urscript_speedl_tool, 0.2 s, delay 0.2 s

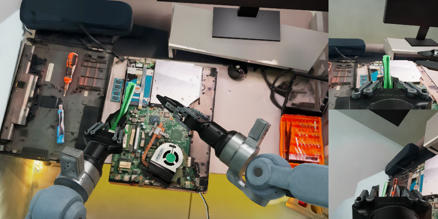R -1 909 342, -75 17 64, 41 88 24, 39. L -99 938 317, 34 47 82, 94 -13 -31, 17. Camera 1063, 0 94 33, 100 0 0

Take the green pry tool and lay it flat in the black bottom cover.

speedl(in_tool([-0.010, 0.022, 0.043, -0.02, -0.33, -0.37]), a=5) # right
rq_move(143) # right
speedl(in_tool([-0.054, -0.138, -0.008, 0.31, -0.09, -0.04]), a=5) # left
rq_move(255) # left
